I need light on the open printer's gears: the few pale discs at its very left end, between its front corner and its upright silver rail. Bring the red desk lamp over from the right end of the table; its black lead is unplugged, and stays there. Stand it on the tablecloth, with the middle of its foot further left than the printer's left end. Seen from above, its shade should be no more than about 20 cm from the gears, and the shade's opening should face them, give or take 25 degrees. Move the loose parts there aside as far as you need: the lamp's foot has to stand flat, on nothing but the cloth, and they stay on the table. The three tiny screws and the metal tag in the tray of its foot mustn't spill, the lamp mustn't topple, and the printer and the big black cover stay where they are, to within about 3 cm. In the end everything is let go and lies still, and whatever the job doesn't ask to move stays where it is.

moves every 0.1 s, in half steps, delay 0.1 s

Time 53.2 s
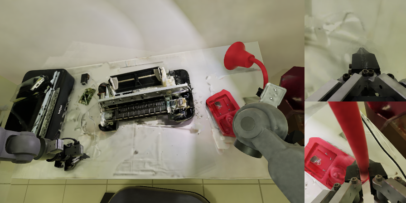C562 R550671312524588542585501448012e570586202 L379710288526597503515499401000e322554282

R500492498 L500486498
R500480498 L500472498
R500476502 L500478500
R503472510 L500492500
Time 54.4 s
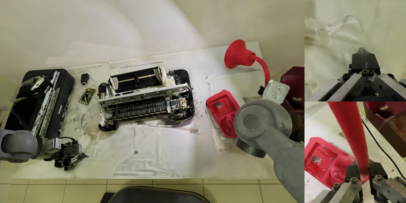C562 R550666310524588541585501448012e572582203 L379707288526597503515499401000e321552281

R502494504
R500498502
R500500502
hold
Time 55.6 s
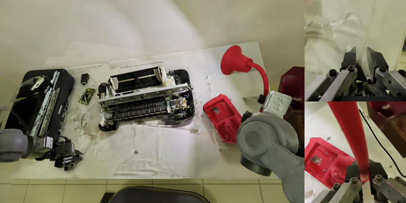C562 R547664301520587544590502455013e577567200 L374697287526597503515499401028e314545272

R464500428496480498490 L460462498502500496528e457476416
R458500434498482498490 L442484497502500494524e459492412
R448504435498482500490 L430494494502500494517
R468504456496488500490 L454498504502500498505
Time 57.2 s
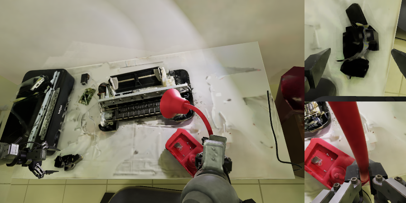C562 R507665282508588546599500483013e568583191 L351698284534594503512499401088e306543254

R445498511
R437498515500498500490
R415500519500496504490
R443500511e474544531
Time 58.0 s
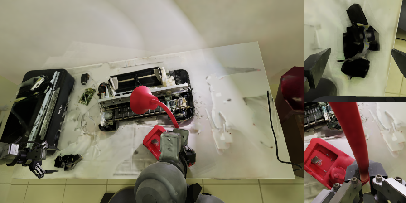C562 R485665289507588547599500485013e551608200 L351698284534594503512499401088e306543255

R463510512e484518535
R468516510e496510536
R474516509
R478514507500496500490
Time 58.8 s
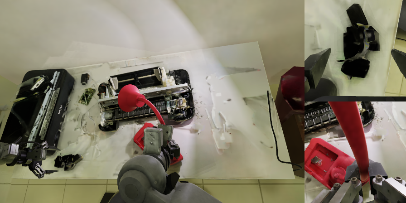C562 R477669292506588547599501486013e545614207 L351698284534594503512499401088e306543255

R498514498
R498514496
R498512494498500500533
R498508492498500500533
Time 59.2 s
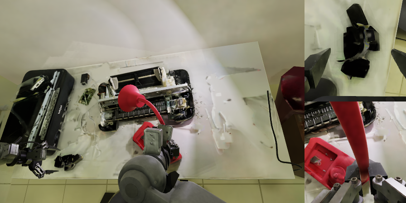C562 R477671293506588548599501486017e546613209 L351698284534594503512499401088e306543255

R498508492498500500527
R498508492498498500510
R498508492
R499508490
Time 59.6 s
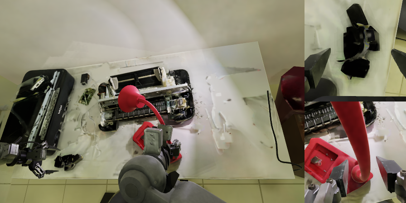C562 R477671293506587548599501486044e546613209 L351698284534594503512499401088e306543255

R500506492
R500504494
R502504496
hold
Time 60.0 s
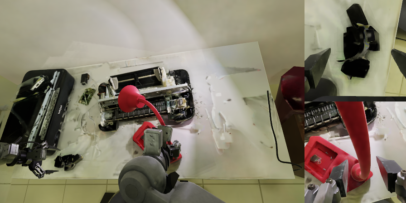C562 R477671292506588548599501486044e546613209 L351698284534594503512499401088e306543255

hold
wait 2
L506518502
L512534501
L512542497
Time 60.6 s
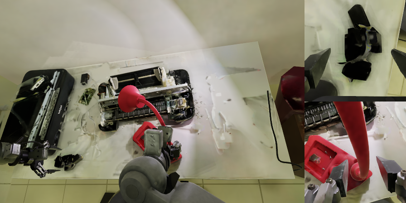C562 R477672292506588547599501487044e546613209 L352701285535594504512500401088e308545259

L508542494
L506530496
L504524496
L506522500
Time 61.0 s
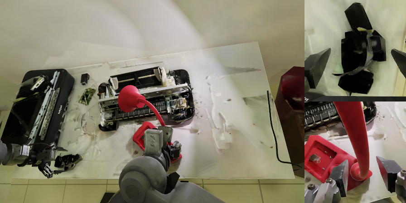C562 R477672292506588547599501487044e546613209 L354708285534594504512499401088e311549267

L506520500
L502510498500500500460e500510498
L498502498500498500460e496504492
L496500498500498502460
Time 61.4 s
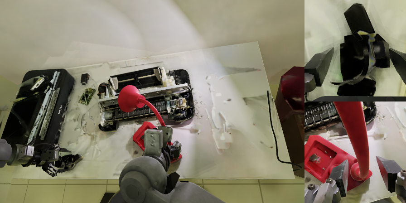C562 R477672292506588547599501487044e546613209 L355710285535594504512499401071e312551269

L496498498500500502460
L500496498498500500460
L500496498498500500460
L498484500
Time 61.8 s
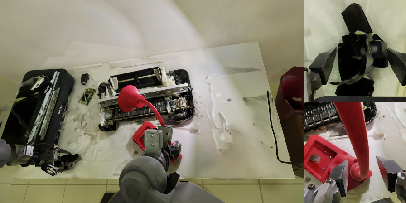C562 R477672292506588547599501487044e546613209 L355710285534594503513499401071e311550267

L498472500
L500480500
L502492500
hold
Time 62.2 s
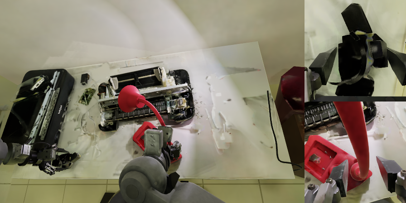C562 R477672292506588547599501487044e546613209 L355706285534594503512499401071e311548266

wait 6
L503500524
L507500550
L508500576504502500490
L508500582
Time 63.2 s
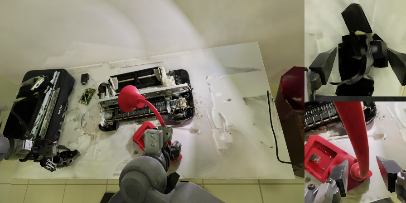C562 R477672292506588547599501487044e546613209 L356706292534594503512499401071e312549269

L506500580502502500490
L505500552e509510514
L503500552e509514510
L505502560498502500490
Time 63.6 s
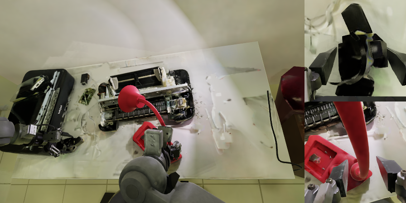C562 R477672292506588547599501487044e546613209 L357706304534594502511499401071e316550275

L508500580
L505500560
L503504554
L507504562
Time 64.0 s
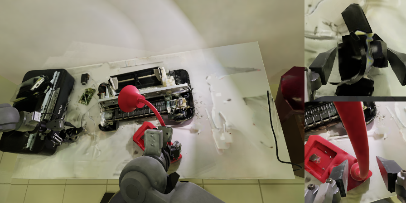C562 R477672292506588547599501487044e546613209 L358706316534594502510498401071e320553280

L510500580502502500490e521522523
L503500556e513518509
L503502554
L507504562500502500490
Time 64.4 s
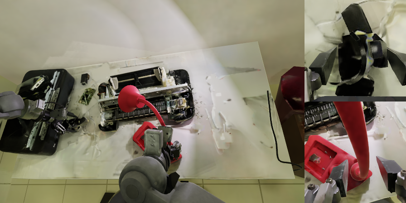C562 R477672292506588547599501487044e546613209 L359706328534594501509498400071e324556285

L510500580
L503512562
L500526542
L499520516500502500518
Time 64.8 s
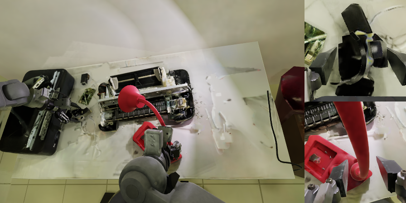C562 R477672292506588547599501487044e546613209 L361708340534594502508499400071e330560289

L498508506502502500518
L500502504502500500516
L502502500500500500506
hold
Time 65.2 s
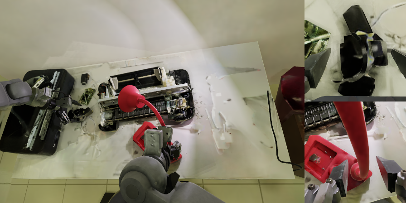C562 R477672292506588547599501487044e546613209 L361709341534594502507499400088e331562290

Le496506494
Le496506494
hold
hold
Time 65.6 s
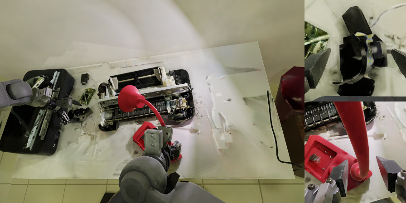C562 R477672292506588547599501487044e546613209 L361709341534594502507499400088e330562290

hold
L492478498
L484456499
L484430493502490498491
L487416481504482496491
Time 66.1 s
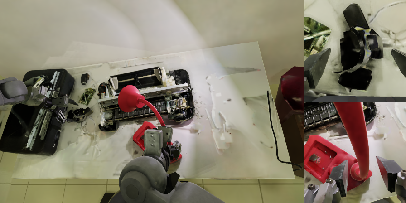C562 R477672292506588547599501487044e546613209 L358701341534594503511499401086e325557285

L502430466504474494490
L520450463504468492494
L528464454504468492494e448486419
L526468457504468492500e453494416
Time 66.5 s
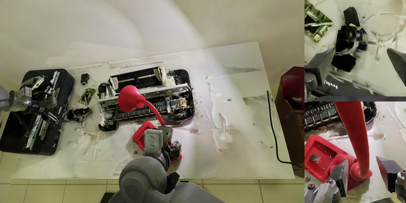C562 R477672292506588547599501487044e546613209 L356691333534593514533502406076e314548271

L530470458506466492495
L528470458506466492500
L528470454504468492494
L526470457504468494500
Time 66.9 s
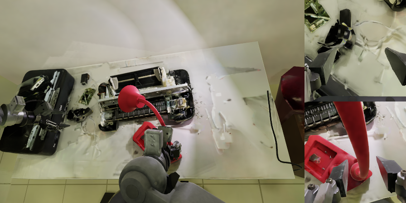C562 R477672292506588547599501487044e546613209 L359685325533591526557503418070e306547256

L526472457504468492494
L526472457504468492500
L522472457504468494495
L524470457504468494500
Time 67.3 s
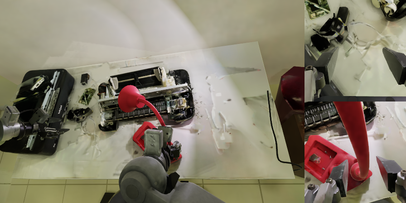C562 R477672292506588547599501487044e546613209 L362680317529588537576503435064e303545243

L524472455504466494495
L524472455504468492500
L524474455504470492494
L520476459504470494500
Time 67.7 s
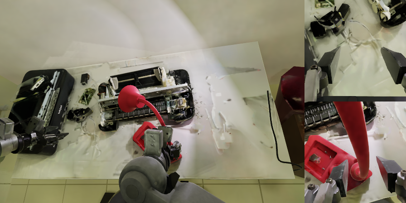C562 R477672292506588547599501487044e546613209 L364674309521586547590501457059e302544234

L518482467502478496500
L515486477502486496500
L509490489502494498500
L504498494
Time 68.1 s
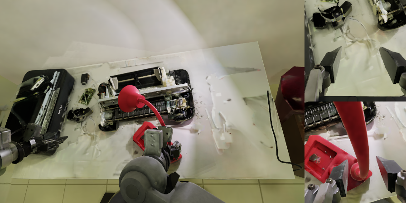C562 R477672292506588547599501487044e547613209 L367672304518585550595499468057e301543231

hold
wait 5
R497478490498492500500 L526496497500502500500
R495458478496484500500 L550496493500504498500
R509446479498480500500 L573494486498508496500
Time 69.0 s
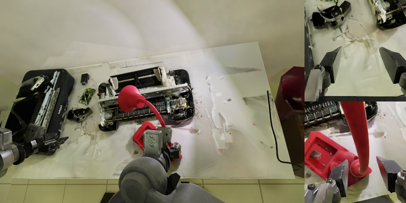C562 R476668289503589545600501492044e550610209 L371671304518585550594499467057e302544235

R523448479498480500500e571436518 L575496482498510498500
R531450478500480500500e581420524 L579494482498510496500
R522466491502486500500 L549498487498506496500
R538484494500490498500 L549498489500506498500
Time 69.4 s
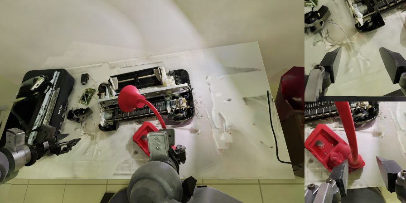C562 R481660285497590544600501505044e562597211 L384670301522585548592497462057e303547245

R560494493500490500500 L561498487498506498500
R580494494502492498500e578370492 L579494480498510496500e517530551
R562496495502496496500e552402501 L551494489500506498500e512524529
R560496495500494496500 L553496487498506498500
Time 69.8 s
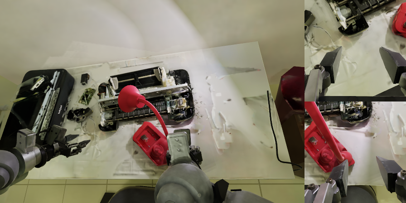C562 R492659284494590544599502511044e574578209 L395670299525585547591497458057e306551255

R564496493500490498500 L565496488498508498500
R582496494502490496500 L579492486500510496500
R560498493500494496500 L554494491500506498500
R556500493500496496500 L553496489498506498500
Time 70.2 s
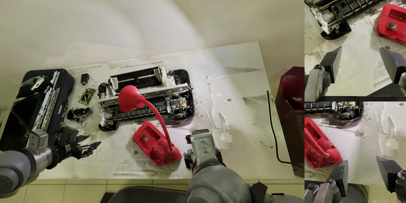C562 R504658282491590544599501517044e580557207 L407669297528585545588496454057e311557265

R548500495500494500500 L563494489500506498500e528538539
R562502493500494496500 L577492486500508496500e532546540
R544500498 L553496487498506496500
R522502497 L551496489498506498500
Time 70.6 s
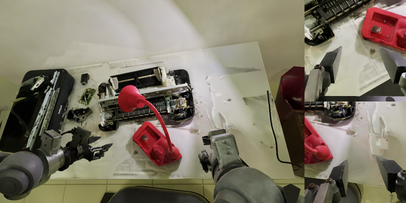C562 R512658282490589544598501521044e582544207 L419668295531585543586494450057e318564273

R504500498 L561496489498508500500
L577492488500510496500
L550496493500506498500e529532520
L550498491500506498500e531534518
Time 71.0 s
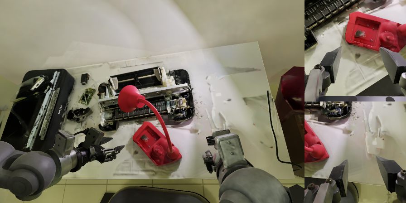C562 R513658282490589544598501521044e582541207 L431667293534585541584493446057e326570281

L561496489500506498500
L573494486498508498500
L550496493500506498500
L550496495500506498500e535532514
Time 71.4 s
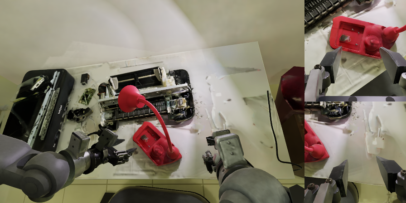C562 R513658281490589544598501521044e582541207 L443666290537584539581492442057e334577287

L561498489498506498500
L575494488500508496500
L550496493
L544496494500504500500
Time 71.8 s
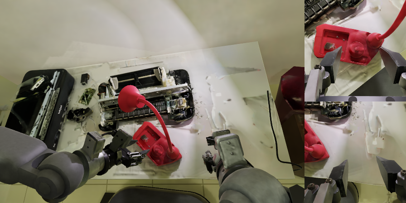C562 R513658281490589544598501521044e582541207 L455666288539584537578490439057e343583291

L548498493500506500500
L550496493500506498500e534526506
L536498496e526524501
L530498494498502498500
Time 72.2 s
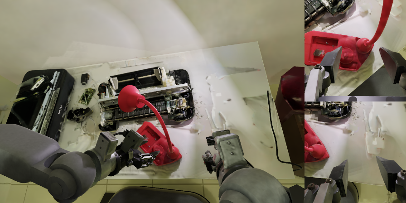C562 R513658281490589544598501521044e582541207 L464665287541584535576490436057e350587293

L520498497
L516498499
L518498497500504500500
L516500497
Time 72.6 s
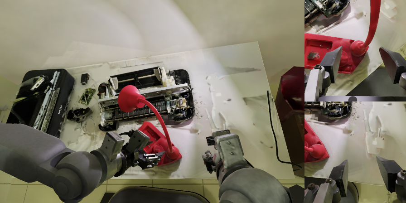C562 R513658281490589544598501521044e582541207 L467665286542584534575489435057e354589293

L516498499
L516498499
L516498499
L512500497
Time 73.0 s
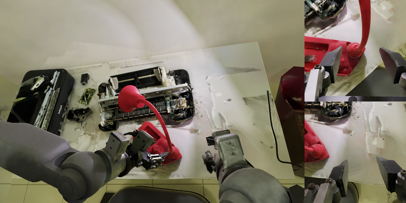C562 R513658281490589544598501521044e582541207 L470665286542584534575489435057e356589294

L506498500
hold
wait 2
L512518507502502498495
L523536517504502496495
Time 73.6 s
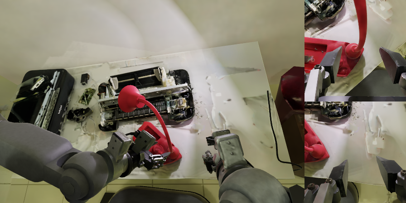C562 R513658281490589544598501521044e582541207 L472666286543583534574489434055e358591294

L523548519504500498493
L521548519504500498495
L513530509
L509528510
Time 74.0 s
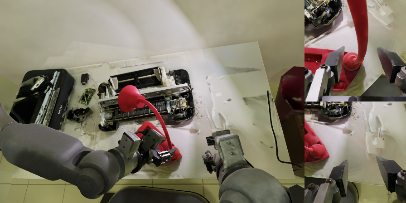C562 R513658281490589544598501521044e582541207 L476674290545582537574489434049e361593293

L517526509502500498500
L511522509e501516488
L502512500500500500460e495512488
L502502500500500498460
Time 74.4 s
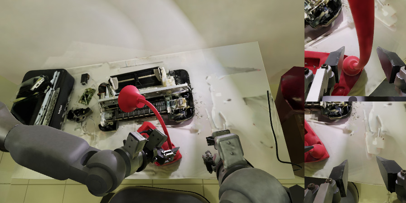C562 R513658281490589544598501521044e582541207 L478677291545581537574489433038e362595292

L500500500500500498462
L498502500500500500481
L498502500500500500488
L498502500500500500488
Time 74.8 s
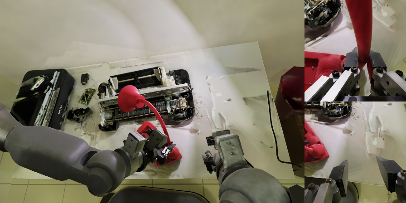C562 R513658281490589544598501521044e582541207 L479677291546581537574489433013e361595292

L498502500500500500488
L498490500
L498478500
L502466502
L510454507
L510466507
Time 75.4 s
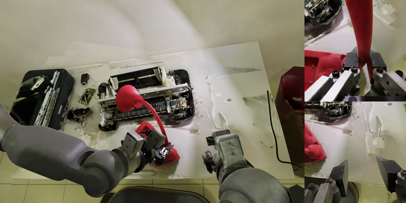C562 R513658281490589544598501521044e582541207 L477674290545582536574489434013e361595292

L508480506
L506490506
L506490506
L506490506
L506490506
L504492504
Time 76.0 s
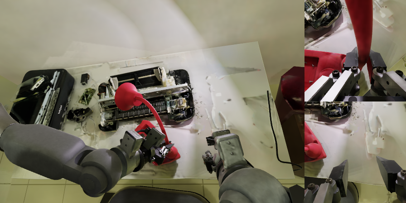C562 R513658281490589544598501521044e582541207 L478672291545581537574489434013e361594293

L504494502
L502496502
hold
hold
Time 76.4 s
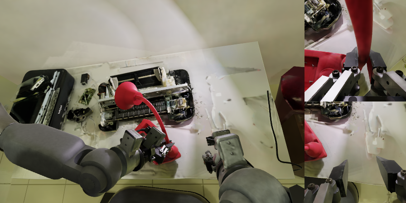C562 R513658281490589544598501521044e582541207 L478671291546581537574489433013e359593293

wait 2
L481500485500506500490
L462498472500512500490
L446502459500516502490
L442500455500518502490
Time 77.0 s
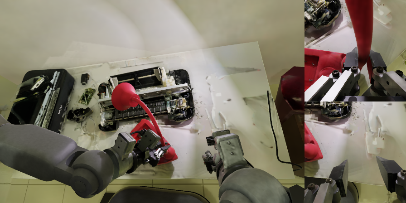C562 R513658281490589544598501521044e582541207 L472671287549580535569489428013e353590292

L441500453498516502490
L440498457498516500490e430472472
L440498457498518500490e426468466
L434502455498518502490
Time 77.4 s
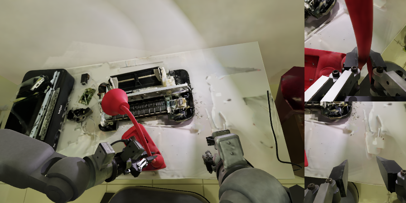C562 R513658281490589544598501521044e582541207 L460670280552580528559489420013e341584288

L460502468498510500490
L459502474500510500490
L448500469500516500490
L430504464498518502490
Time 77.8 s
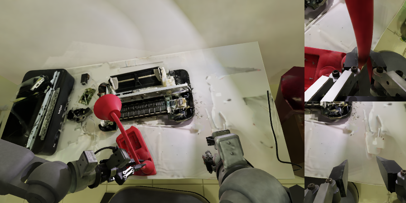C562 R513658281490589544598501521044e582541207 L450670273555580522550489414013e330577282

L457502476498510502490
L455502480498510502490e458468464
L445498475500518500490e443454447
L426504472498516502490
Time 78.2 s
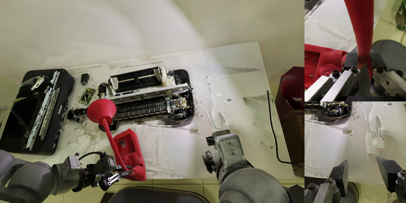C562 R513658281490589544598501521044e582541207 L440670268557581516540489409013e320568275

L457502482498508500490
L457500484500510500490
L445498481500518498490
L427504480498518502490
